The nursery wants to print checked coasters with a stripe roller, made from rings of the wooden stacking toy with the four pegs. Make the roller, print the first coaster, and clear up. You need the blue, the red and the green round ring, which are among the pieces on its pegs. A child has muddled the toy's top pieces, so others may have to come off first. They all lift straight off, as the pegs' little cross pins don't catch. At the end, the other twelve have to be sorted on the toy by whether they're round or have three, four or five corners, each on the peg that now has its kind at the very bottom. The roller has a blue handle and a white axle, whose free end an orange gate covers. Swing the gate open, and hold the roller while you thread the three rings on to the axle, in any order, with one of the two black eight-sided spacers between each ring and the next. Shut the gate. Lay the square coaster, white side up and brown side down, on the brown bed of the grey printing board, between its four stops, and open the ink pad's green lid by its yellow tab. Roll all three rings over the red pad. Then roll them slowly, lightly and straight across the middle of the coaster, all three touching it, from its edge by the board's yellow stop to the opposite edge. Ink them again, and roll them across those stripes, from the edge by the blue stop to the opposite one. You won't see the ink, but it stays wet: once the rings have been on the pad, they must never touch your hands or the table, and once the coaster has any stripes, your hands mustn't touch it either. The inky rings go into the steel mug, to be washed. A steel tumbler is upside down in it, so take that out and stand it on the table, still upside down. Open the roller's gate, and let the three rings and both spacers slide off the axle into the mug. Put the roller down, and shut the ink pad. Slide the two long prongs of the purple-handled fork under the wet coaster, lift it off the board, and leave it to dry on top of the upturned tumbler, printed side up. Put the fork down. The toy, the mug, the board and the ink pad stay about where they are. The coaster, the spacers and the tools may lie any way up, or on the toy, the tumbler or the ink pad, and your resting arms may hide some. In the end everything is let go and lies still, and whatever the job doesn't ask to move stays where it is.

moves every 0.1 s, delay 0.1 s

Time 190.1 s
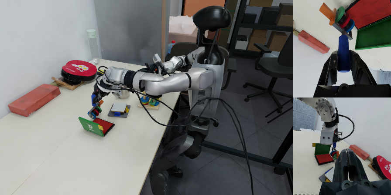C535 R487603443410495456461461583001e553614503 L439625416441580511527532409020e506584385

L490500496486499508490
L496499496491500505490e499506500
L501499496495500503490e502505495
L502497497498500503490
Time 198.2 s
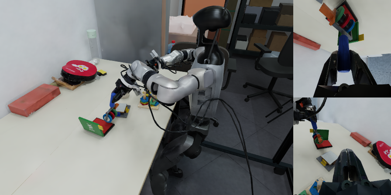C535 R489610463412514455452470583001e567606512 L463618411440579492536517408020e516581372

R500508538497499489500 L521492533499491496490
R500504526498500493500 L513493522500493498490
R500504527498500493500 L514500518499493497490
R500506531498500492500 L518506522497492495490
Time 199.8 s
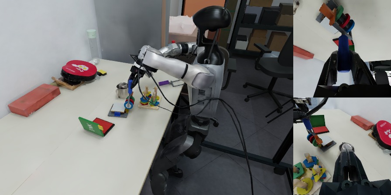C535 R489616485418532452446484582001e574599516 L479621440457587475560507421020e506570407

L491505498
L490503500
L493502499e503495506
L495500499e504493505
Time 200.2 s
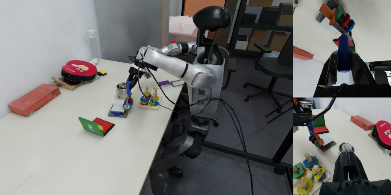C535 R489616485418532452446484582001e574598516 L477623440457587474561507421020e506569409

L497499498
L497498498
L497496499
L497496499
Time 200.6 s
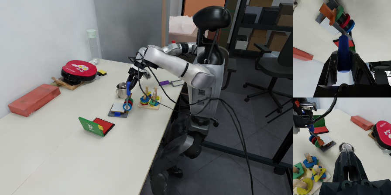C535 R489616485418532452446484582001e574598516 L477624440458587474561506421020e507568410

L497497499
L498498499
hold
hold
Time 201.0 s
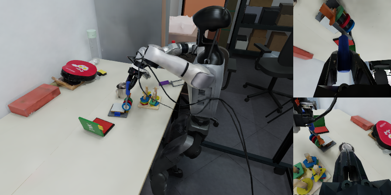C535 R489616485418532452446484582001e574598516 L477623440457586473561506421020e507567410

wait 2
L497501501500499500490
L495503501
L494505501
L494507500
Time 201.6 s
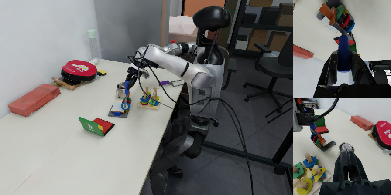C535 R489616485418532452446484582001e574598516 L475623440456586473562507422020e507567410

L493505501e502498505
L492503501e503496505
L493504499
L492503499
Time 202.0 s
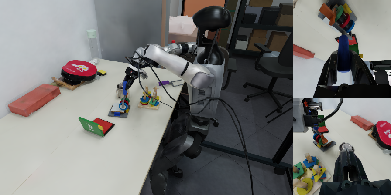C535 R489616485418532452446484582001e574598516 L473624441456585473561507421020e507567412

L492502500
L492503500
L491504500
L491503500
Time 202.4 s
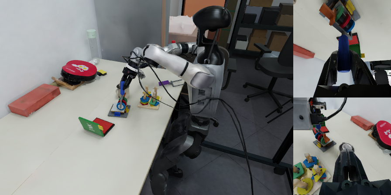C535 R489616485418532452446484582001e574598516 L469624441456586473562507422020e507568412

L491502500
L491502500e501500505
L491503500e501500506
L491503499
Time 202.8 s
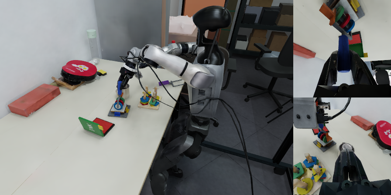C535 R489616485418532452446484582001e574598516 L466624442456586473561507421020e507569413

L490501500
L491502500
L492503500
L491503499
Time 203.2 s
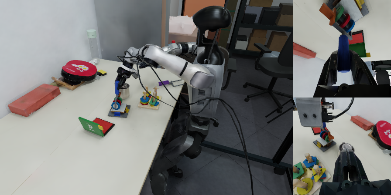C535 R489616485418532452446484582001e574598516 L462624442456586474561507421020e507570415

L490502499
L490501499
L490501499
L490501499
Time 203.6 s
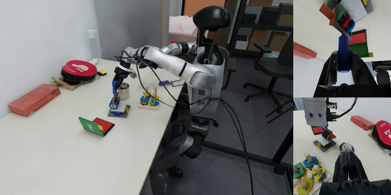C535 R489616485418532452446484582001e574598516 L460624443456586474561507421020e507572417

L490501499
L490501499
L491497498
L491492498
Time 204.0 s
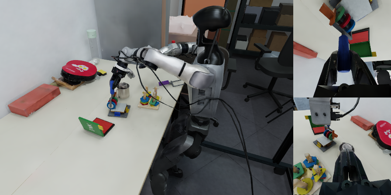C535 R489616485418532452446484582001e574598516 L456624443456586474561507421020e507574419

L494485499
L496480499
L499484499
L499491500
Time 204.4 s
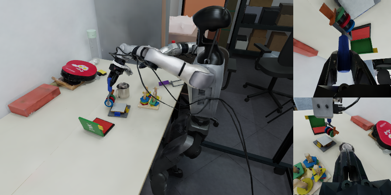C535 R489616485418532452446484582001e574598516 L454619443456586473561507421020e507574420

L500497500
hold
hold
hold
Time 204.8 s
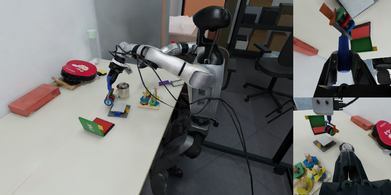C535 R489616485418532452446484582001e574598516 L454618443456586473561506421020e507573418

L492496488502505503490
L485494476503512506490
L481498468501514507490
L482505470500515506490
L483506474500513505490
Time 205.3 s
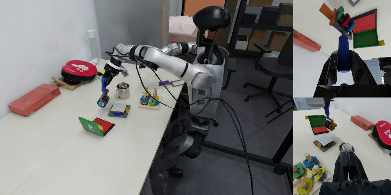C535 R489616485418532452446484582001e574598516 L448616434449584482553514416020e506569408

L483508472500512505490
L482511473500512504490
L483513472500511504490
L487517477500510504490
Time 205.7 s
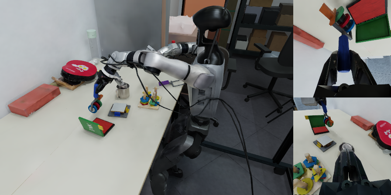C535 R489616485418532452446484582001e574598516 L441618422441580491539519410020e506570398

L490518483500509504490
L494520488500508503490
L497518492500507502490
L498514493500505501490
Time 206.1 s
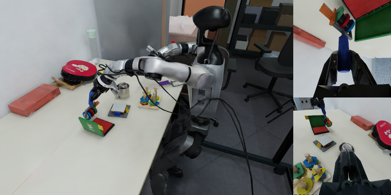C535 R489616485418532452446484582001e574598516 L437623415436577497530522407020e506572393

L501511496500504501490
L505510497
L507510498
L507509499
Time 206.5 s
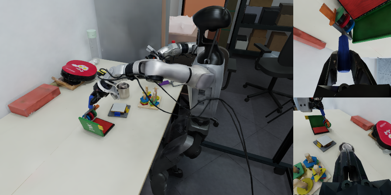C535 R489616485418532452446484582001e574598516 L438626414435576499527522406020e507573391

L507507499
L506506499
L504504501
L501502502
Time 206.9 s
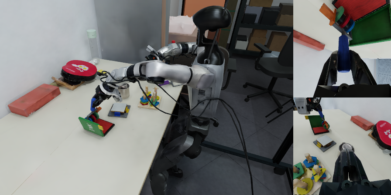C535 R489616485418532452446484582001e574598516 L440628413436577499527522406020e507573389

L500501502
L500501502
L500501502
L500501502
L500501502
L501501502
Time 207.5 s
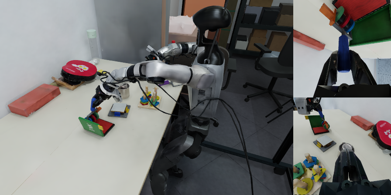C535 R489616485418532452446484582001e574598516 L440628413435576499527522406020e507573389

L501501502
L501501501
hold
hold
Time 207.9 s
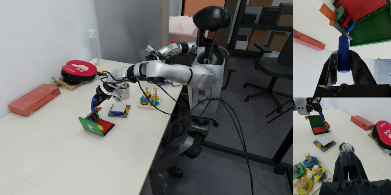C535 R489616485418532452446484582001e574598516 L440628413435576500527522406020e507573389

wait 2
L503505499
L505508498500501500490
L509506495
L513503492
L517502491
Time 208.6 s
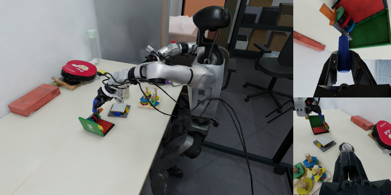C535 R489616485418532452446484582001e574598516 L442629412435576501526523406020e508573387

L518502492
L518502493
L518501493
L518501493e510504483
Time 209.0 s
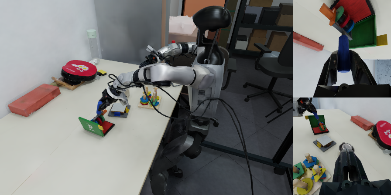C535 R489616485418532452446484582001e574598516 L448629409435576500526523406020e511572381

L518502493e511505483
L517500496
L518500497
L518501496
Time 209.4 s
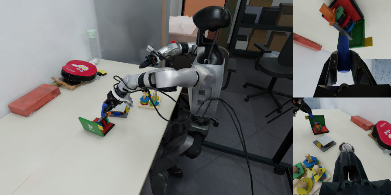C535 R489616485418532452446484582001e574598516 L454630405435576500527523406020e515573375

L518501495
L507496500
L497490505
L481492512
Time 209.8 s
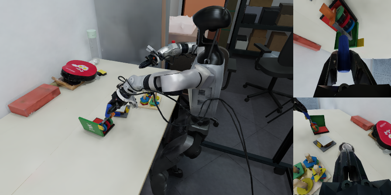C535 R489616485418532452446484582001e574598516 L457628404435576499526522406020e517573374

L470495516
L465498519
L465501515
L466501514
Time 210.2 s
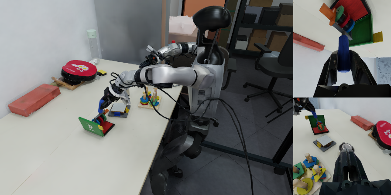C535 R489616485418532452446484582001e574598516 L448628410435576499525520405020e512573380

L478504507e488511515
L491506501e496510503
L504503496
L511501494
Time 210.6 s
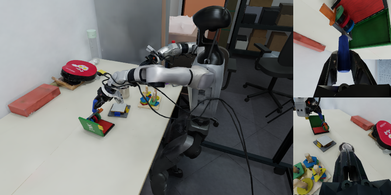C535 R489616485418532452446484582001e574598516 L441630413435576500526522406020e508576386

L517501492
L518501494
L518501494
L519502494
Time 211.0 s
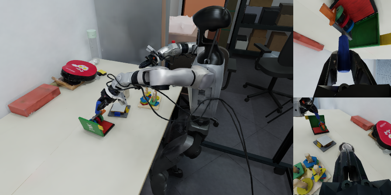C535 R489616485418532452446484582001e574598516 L447630409435576500526523406020e511575380

L519502494
L518501494
L518501494
L518502494
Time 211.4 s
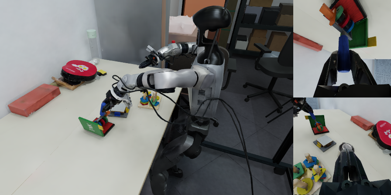C535 R489616485418532452446484582001e574598516 L453630406435576500527523406020e515575375

L518501495
L518501495
L514496497
L510491499
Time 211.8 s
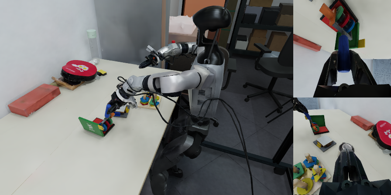C535 R489616485418532452446484582001e574598516 L458629403435576499528523407020e519574371

L506483501
L505479501
L503485503
L502494503
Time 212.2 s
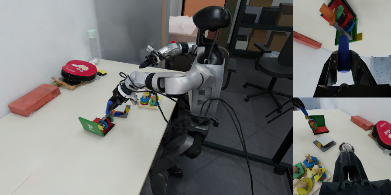C535 R489616485418532452446484582001e574598516 L460623403434575500526522406020e522574369

hold
L500499502
L500499502
L500499502
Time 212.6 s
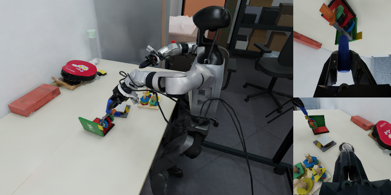C535 R489616485418532452446484582001e574598516 L460623402435576499526522406020e522574369

L501499502
hold
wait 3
L500496503499508499490
L500492505498515499490
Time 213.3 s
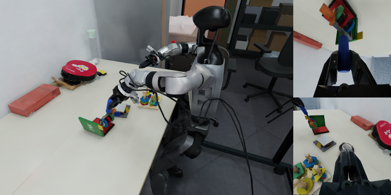C535 R489616485418532452446484582001e574598516 L460622404436576501524522405020e522573369

L500489507496520498490
L500490508495521498490
L500492511495521498490
L500493513496521498490
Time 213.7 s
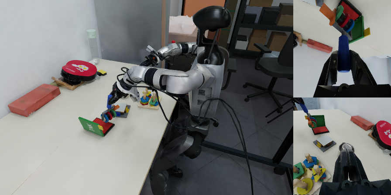C535 R489616485418532452446484582001e574598516 L460618407438578513503519402020e523572369

L500494514496521498490
L500495515496520498490
L500497516496520498490
L499497516496520499490
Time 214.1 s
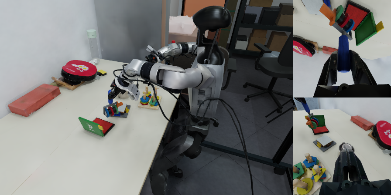C535 R489616485418532452446484582001e574598516 L461616414447580527474515405020e520570373

L498499515496520499490
L498500515496520499490
L499503513496520498490
L499505511495519498490
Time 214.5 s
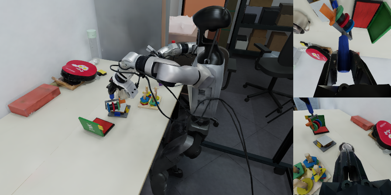C535 R489616485418532452446484582001e574598516 L461616420455582536452512413020e516568378

L498507508495519498490
L498508507496519498490e489505513
L497510504496519499490e490507511
L497510503496519500490
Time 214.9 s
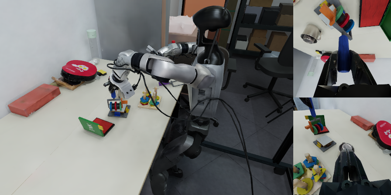C535 R489616485418532452446484582001e574598516 L462618425468585542432511428020e512568383

L496505501497512501490
L496505500498505501490
L498506500
L499507501
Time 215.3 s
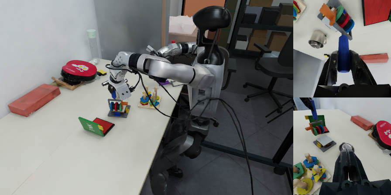C535 R489616485418532452446484582001e574598516 L462620427475586545422509438020e510569386

L499507503
L500507505
L500506506
L500503503
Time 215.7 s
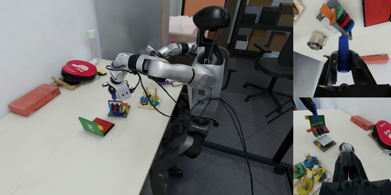C535 R489616485418532452446484582001e574598516 L461622428474586543422508438020e510570386

L500502501
hold
L499501499
L499502499
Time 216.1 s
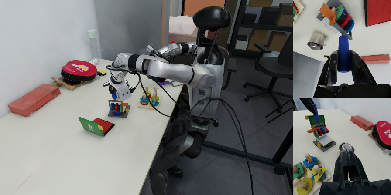C535 R489616485418532452446484582001e574598516 L462622429474586544422508438020e509570387

L499502498
L499501498
hold
L500501498
hold
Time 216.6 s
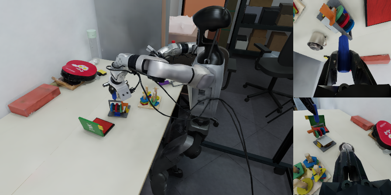C535 R489616485418532452446484582001e574598516 L462623429474586544422508438020e509570387

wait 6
L500501502
L500503504500501500490
L500505506
L500505507
L500503508
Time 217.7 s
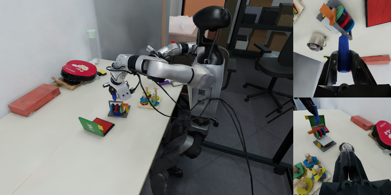C535 R489616485418532452446484582001e574598516 L462624430475587543422508438020e509570388

L500501509
L501500510
L501500510
L501500510
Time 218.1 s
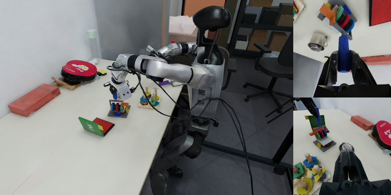C535 R489616485418532452446484582001e574598516 L462625433474586544421508439020e508571389

L501500510
L501501510
L502501510
L502501509
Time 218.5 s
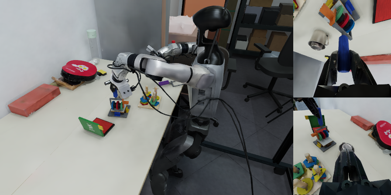C535 R489616485418532452446484582001e574598516 L462624436474586544421507438020e508571391

L502501509
L502501509
L502500509
L502500510
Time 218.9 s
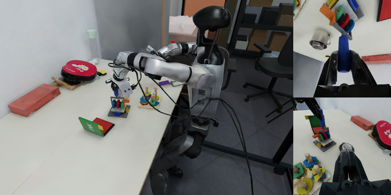C535 R489616485418532452446484582001e574598516 L462624439474586543422507438020e507571393

L502500510
L502500510
L502500509
L501499509
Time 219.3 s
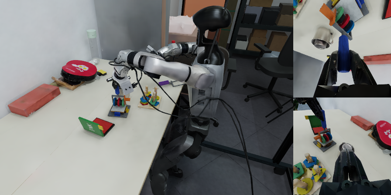C535 R489616485418532452446484582001e574598516 L463624443474586544421508439020e506571395

L501499509
L501499509
L501499509
L501500509
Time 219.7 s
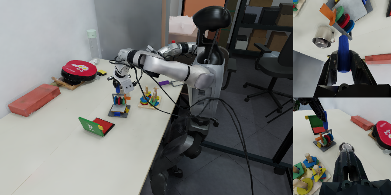C535 R489616485418532452446484582001e574598516 L464624446474586543421507439020e506571398

L501500509
L501496510
L501492510
L501484507
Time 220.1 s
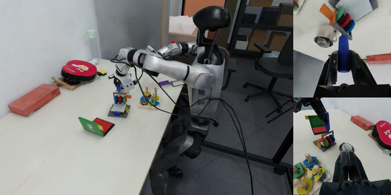C535 R489616485418532452446484582001e574598516 L465624449475587543421508439020e506570400

L500475505
L500480503
L500490501
L499496500
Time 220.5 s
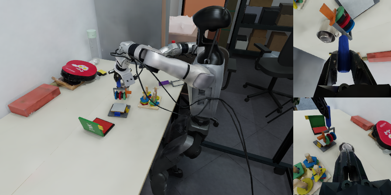C535 R489616485418532452446484582001e574598516 L465619451475587543422508439020e506568402

L499497501
L499497501
L499497501
L499497501
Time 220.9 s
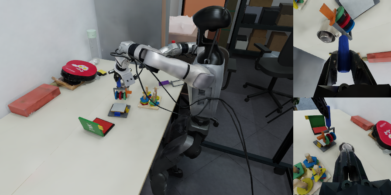C535 R489616485418532452446484582001e574598516 L465618451475586544422508439020e506568402

L499498500
hold
hold
hold
R491511498499506496540
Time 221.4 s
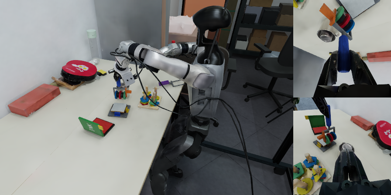C535 R489616485418532452446484582001e573599515 L464618451475586544422508438020e506568402

R482521495497511492540
R477530493496515488540
R477534496497516487530
R486525499499511491517
